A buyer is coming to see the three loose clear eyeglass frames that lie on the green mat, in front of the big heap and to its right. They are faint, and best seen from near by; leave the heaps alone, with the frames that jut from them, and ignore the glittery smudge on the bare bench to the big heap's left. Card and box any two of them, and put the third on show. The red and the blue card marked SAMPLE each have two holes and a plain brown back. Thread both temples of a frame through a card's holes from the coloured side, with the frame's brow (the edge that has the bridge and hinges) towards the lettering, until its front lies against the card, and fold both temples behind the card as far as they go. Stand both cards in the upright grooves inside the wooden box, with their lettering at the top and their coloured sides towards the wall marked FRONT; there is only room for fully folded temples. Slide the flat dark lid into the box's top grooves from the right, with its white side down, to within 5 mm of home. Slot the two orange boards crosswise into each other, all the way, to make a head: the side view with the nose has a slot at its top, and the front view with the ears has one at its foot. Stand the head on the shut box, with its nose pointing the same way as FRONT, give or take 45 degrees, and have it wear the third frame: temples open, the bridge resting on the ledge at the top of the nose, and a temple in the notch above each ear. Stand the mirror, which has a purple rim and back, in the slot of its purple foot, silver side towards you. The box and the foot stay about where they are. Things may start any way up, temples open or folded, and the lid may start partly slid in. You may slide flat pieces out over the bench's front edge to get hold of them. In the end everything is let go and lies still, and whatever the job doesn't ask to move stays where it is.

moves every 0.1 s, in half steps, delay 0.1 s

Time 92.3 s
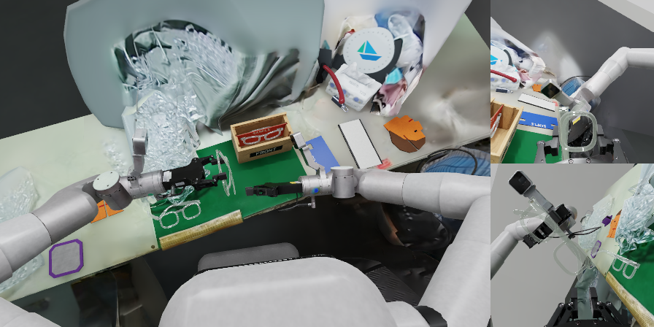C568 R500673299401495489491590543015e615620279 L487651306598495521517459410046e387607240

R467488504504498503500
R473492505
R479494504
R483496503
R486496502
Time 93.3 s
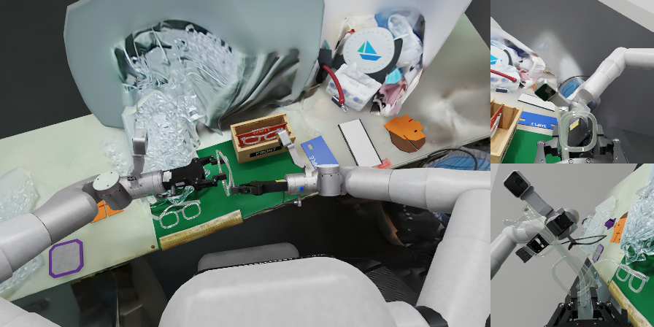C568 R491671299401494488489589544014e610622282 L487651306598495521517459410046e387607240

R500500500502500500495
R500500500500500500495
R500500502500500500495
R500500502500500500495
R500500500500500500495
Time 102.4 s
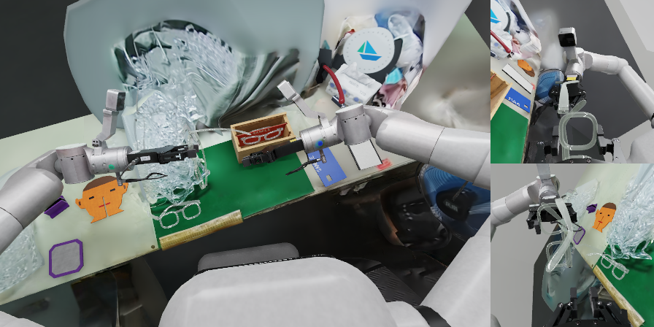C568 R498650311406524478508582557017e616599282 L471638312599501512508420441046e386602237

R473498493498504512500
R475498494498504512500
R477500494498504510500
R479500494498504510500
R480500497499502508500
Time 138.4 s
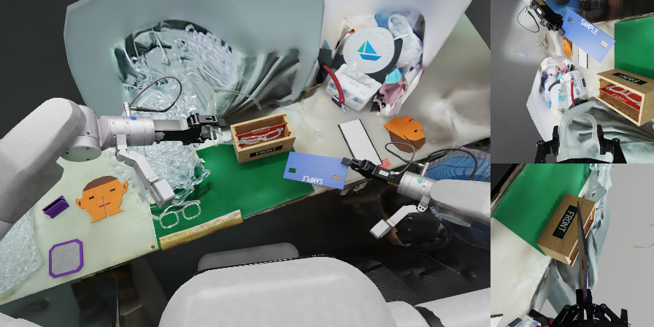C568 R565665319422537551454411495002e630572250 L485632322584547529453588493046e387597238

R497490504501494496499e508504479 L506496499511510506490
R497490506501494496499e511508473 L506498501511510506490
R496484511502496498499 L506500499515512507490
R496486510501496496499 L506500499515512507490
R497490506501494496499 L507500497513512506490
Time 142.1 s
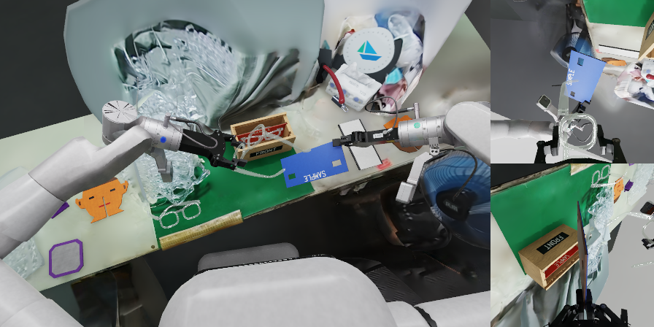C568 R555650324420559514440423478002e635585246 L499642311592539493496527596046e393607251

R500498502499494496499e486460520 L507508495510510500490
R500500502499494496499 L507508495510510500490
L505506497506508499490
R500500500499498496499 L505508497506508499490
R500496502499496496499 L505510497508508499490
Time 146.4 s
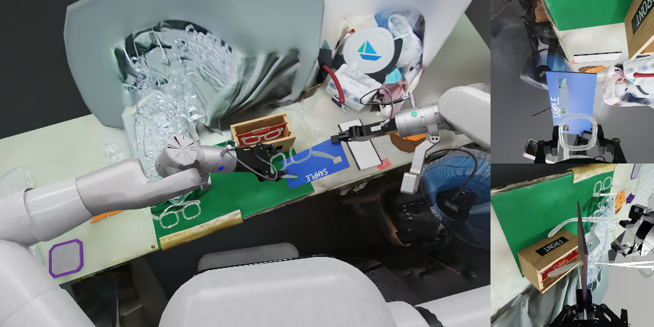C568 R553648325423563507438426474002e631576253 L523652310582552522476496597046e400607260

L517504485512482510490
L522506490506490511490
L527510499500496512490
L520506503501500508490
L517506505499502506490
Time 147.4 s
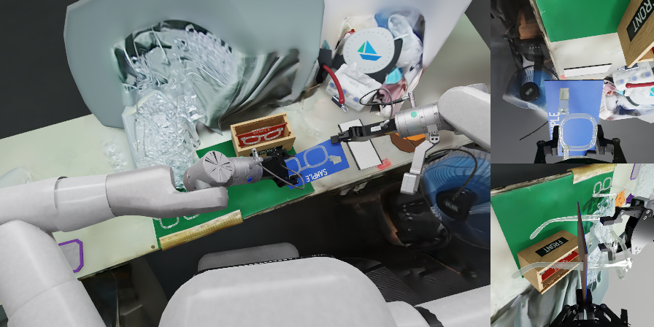C568 R553648325423563507438426474002e631576253 L531657310573562530470490595046e408607268

L510510504
L510510504
L508510503
L508510503
L508510503
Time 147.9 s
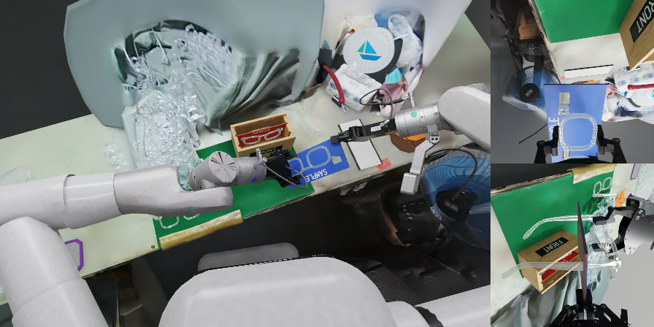C568 R553648325423563507438426474002e631576253 L533660311573562530470490595046e410608269

L506506501
L506506501
L506506503
L506508503
L508508503
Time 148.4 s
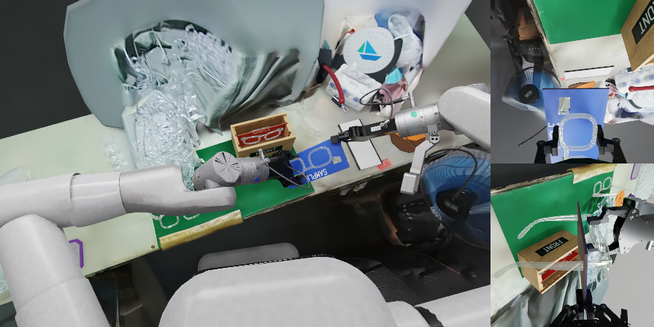C568 R553648325423563507438426474002e631576253 L535661312573562530470490595046e412609270

L508508503
L506506501
L506506503
L508508503
L506506501
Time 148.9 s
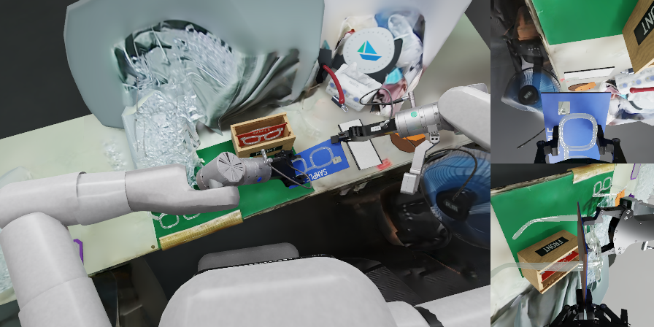C568 R553648325423563507438426474002e631576253 L536663312573562530470490595046e413610271

L502504500
hold
hold
hold
L502500498500500502514
L502500498500500502513
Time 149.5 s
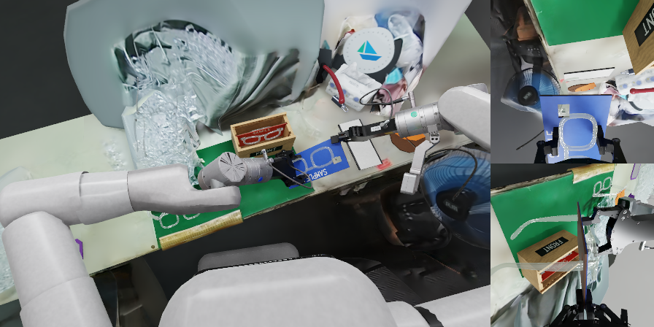C568 R553648325423563507438426474002e631576253 L537664312573562530470490595047e414610272

L500498500500500500512
hold
hold
hold
hold
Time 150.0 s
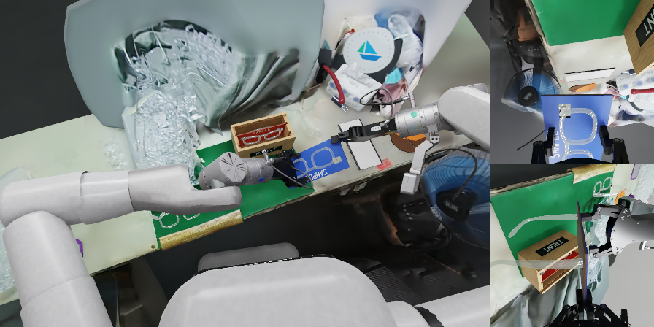C568 R553648325423563507438426474002e631576253 L537664312573562530470490595058e413609271

L490492496
L483486493
L479480492
L477480490
L481482493
L491490494
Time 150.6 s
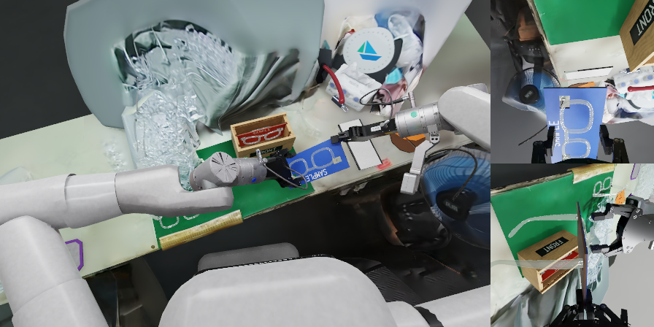C568 R553648325423563507438426474002e631576253 L532660311573562530470490595058e410607269

L498498498
hold
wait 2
L493496507499496496500e493504493
L473486526496484485500e472514475
L440476552495468471500e446528448
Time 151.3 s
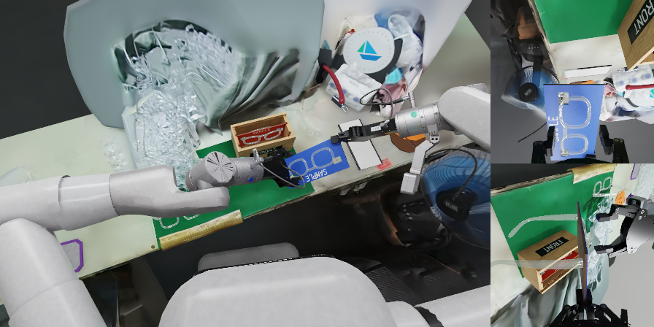C568 R553648325423563507438426474002e631576253 L530657313574559533465492593058e406608264

L404472573494454462500e428536423
L370476581493444460500e423536403
L349482577494442462500e429528394
L343490564497444469500e441518396
L360496545498454477500e456510413
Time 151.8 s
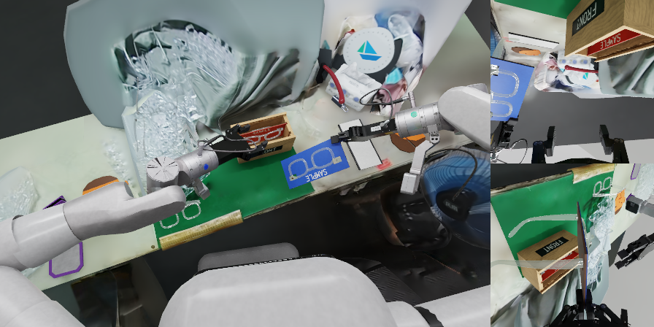C568 R553648325423563507438426474002e631576253 L499650332567536565428513568058e392614247

L409502521498472487500e475504443
L460504507499488496500e490500476
L492502499
L500500500
hold
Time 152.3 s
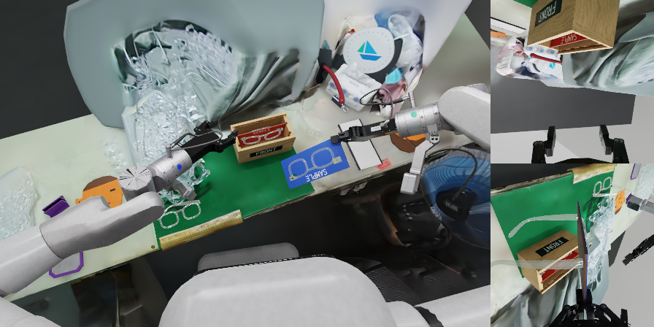C568 R553648325423563507438426474002e631577252 L487650334561533572421518558058e387615237

hold
R505496505499506504499e503504492
R518490515496520511499e514516476
R530484528494532523499e523536459
R529480533492538533499e526552454
R520482534492538535499e523560459
R507486528492530533499e517556471
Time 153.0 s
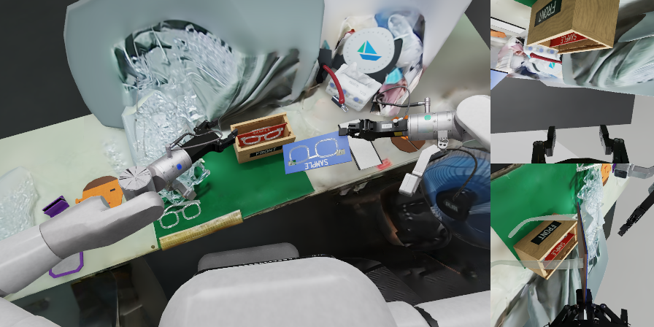C568 R559646331415548524450414495002e635584246 L487650335561533573421518558058e387615237

R497486518496518524499e511540486
R496492510498506510499e503520494
R497494504
hold
hold
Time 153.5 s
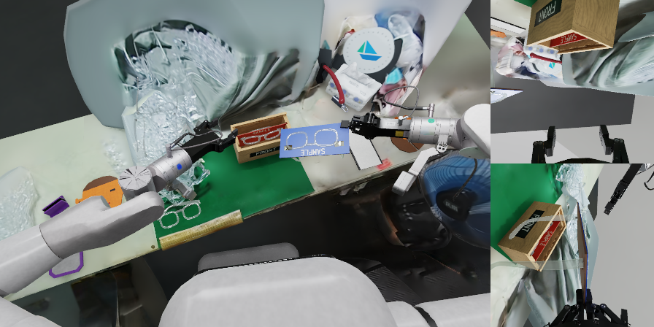C568 R559644333413539530459409500002e637590243 L487650335561533573421518558058e387615237

hold
hold
hold
R499498504500502502499e500502498
R498496514498508510499e503516496
R496492526495516519499e505534495
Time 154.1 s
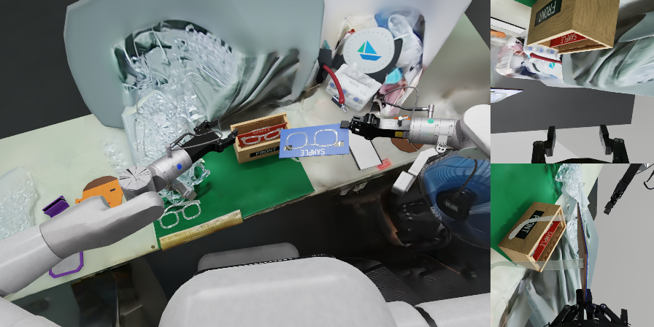C568 R559644334413537532461408502002e637592243 L487650335561533573421518558058e387615237

R488492534489522529499e505550497
R472486542488522534499e501560506
R454486545486520536499e497566518
R436486542482514535499e491564531
R421488533478506533499e485556542
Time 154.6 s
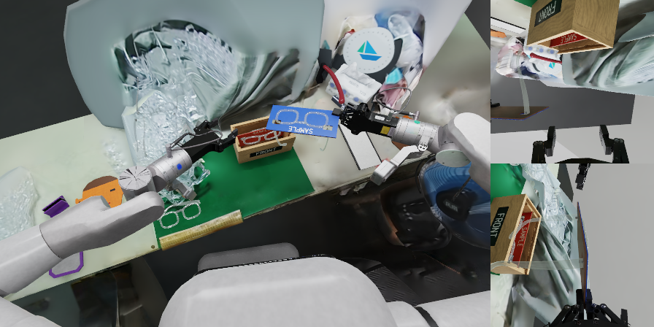C568 R551644343412518544491403522002e636604246 L487650335561533573421518558058e387615237

R414486528481500529499e481546550
R417484520484498522499e479534549
R431488512485496514499e483522540
R455488504492496509499e487510526
R479492502e494504513
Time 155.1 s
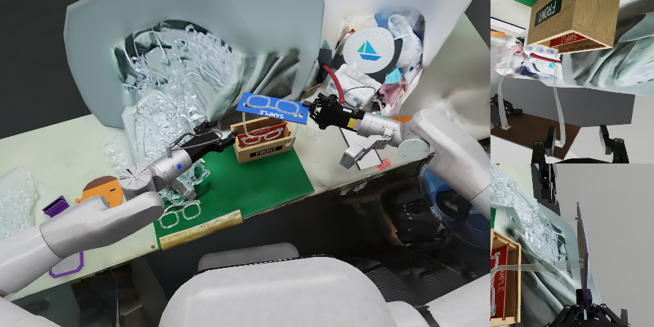C568 R534642347409510541507407537002e633613254 L487650335561533573421518558058e387615237

R495496503
hold
hold
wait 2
L507504507502500500460
L515506517502500498460
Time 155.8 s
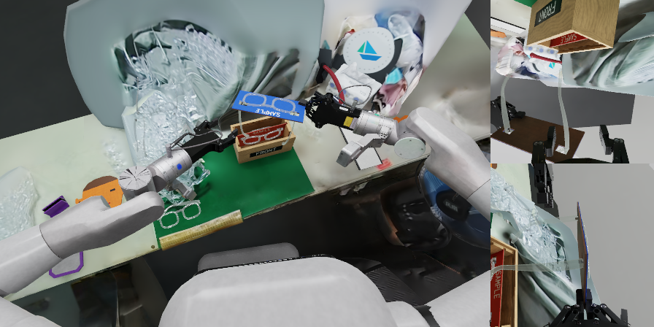C568 R533642348409509541507407536002e632613256 L487650335560532573421517558048e387616238

L521510520500502498460
L519512522500502498472
L514508515502502498485
L520508503
L527510497
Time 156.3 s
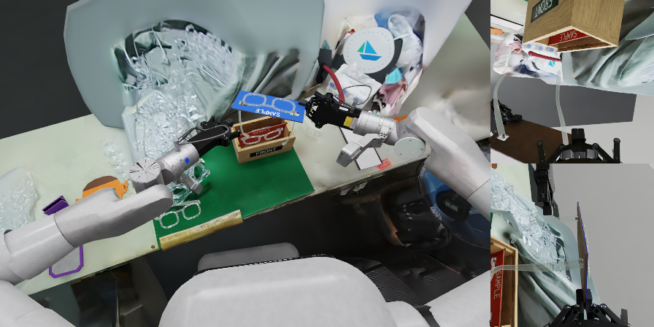C568 R533642348409509541507407536002e632613256 L492652340561530573421517559000e390618243

L531510495
L527508495
L527504495
L530502493
L532498489
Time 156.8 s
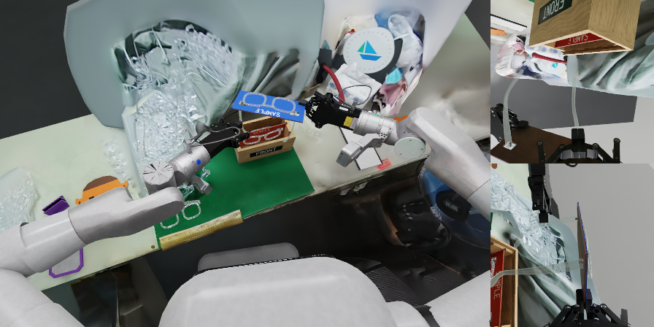C568 R533642348409509541507407536002e632613256 L498653339561530573421517559000e393620247

L533498487
L532494491
L532492493
L531486495
L531484495
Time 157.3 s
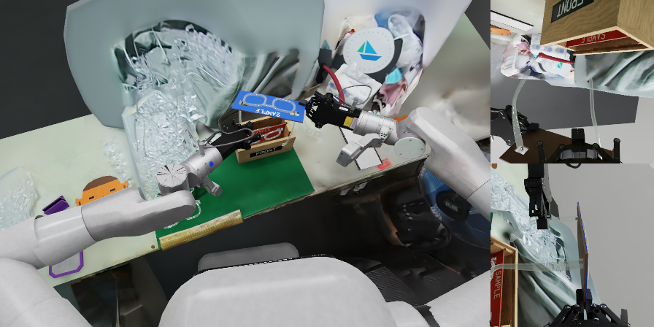C568 R533642348409509541507407536002e632613256 L505652338561531573421518559000e396621252

L529482497
L527480499
L524476500
L518482499
L516480501
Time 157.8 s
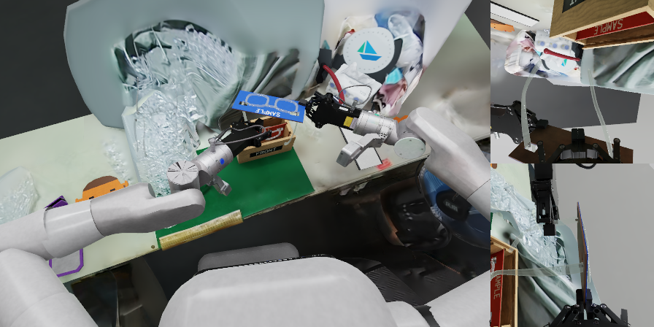C568 R533642348409509541507407536002e632613256 L511648338562530573421518559000e399621256

L518478501
L516476503
L511478504
L509478506
L501488496
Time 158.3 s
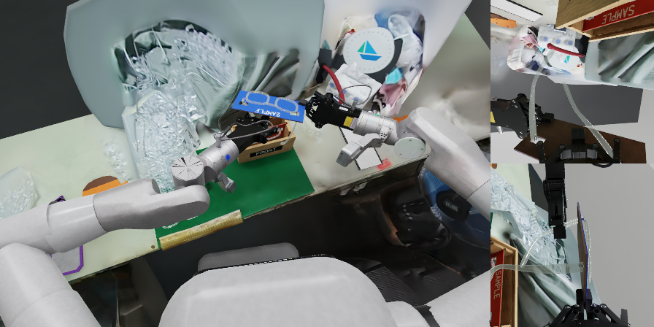C568 R533642348409509541507407536002e632613256 L514644338562531573421518559000e400620258

L493504484
L488514478
L486520475
L486518475
L487514480
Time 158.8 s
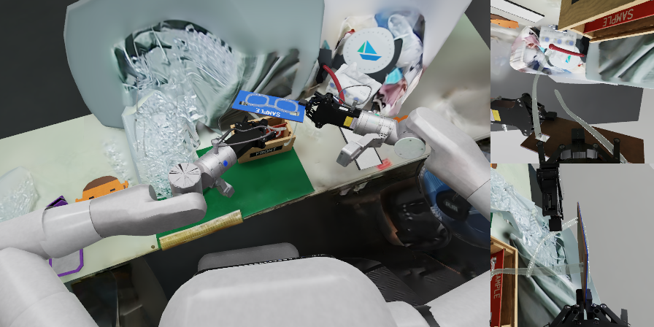C568 R533642348409509541507407536002e632613256 L512646334562530573422517560000e399620256

L505510485
L519506487
L531504483
L531504483
L531506483
